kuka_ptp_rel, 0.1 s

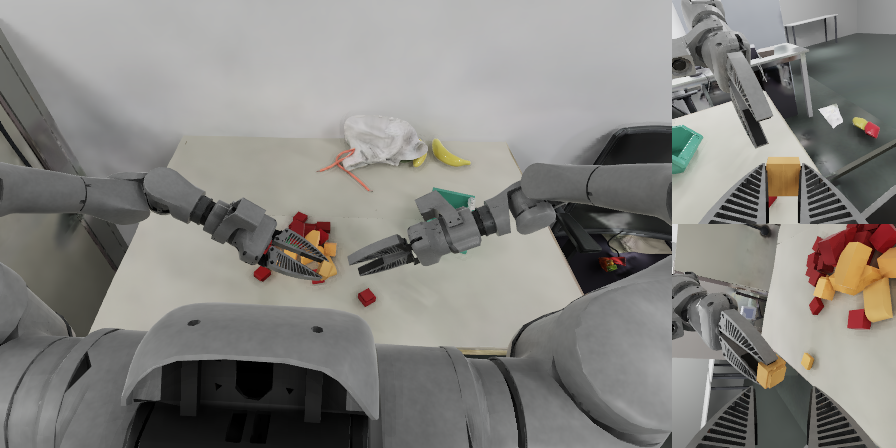R joints 23 -62 -141 -92 115 -45 50, 388 -89 183, -13 89 -44, 21 -41 -89, 51. L joints -7 59 132 -95 -53 -36 -45, 382 -2 172, -19 -89 -41, -94 28 -19, 30. Camera -86 -37 821, 67 0 -74, 4 -100 3

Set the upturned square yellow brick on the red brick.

R: PTP_REL {A1 -1.35, A2 0.14, A3 0.18, A4 0.46, A5 0.84, A6 0.64, A7 1.12}
R: GRIP(51.6)
L: PTP_REL {A1 1.22, A2 0.41, A3 -0.12, A4 0.54, A5 -1.18, A6 -1.46, A7 -0.23}
L: GRIP(0.0)
